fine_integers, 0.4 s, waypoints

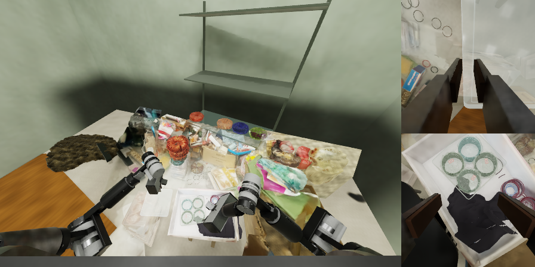R 385 -38 472, 26 34 -90, 79 -61 0, 68. L 546 243 406, 3 2 -100, -100 3 -2, 13. Base. Camera 130 0 1172, 77 0 -63, 0 -100 0
38459,-3757,47182,-25949,-12784,-5828,6809,54647,24299,40612,-21652,22326,-58,1312,0,0,0

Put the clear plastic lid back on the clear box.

38457,-3756,47189,-25949,-12784,-5828,6692,52153,10129,40402,-22663,20759,-54,0,0,-3,1
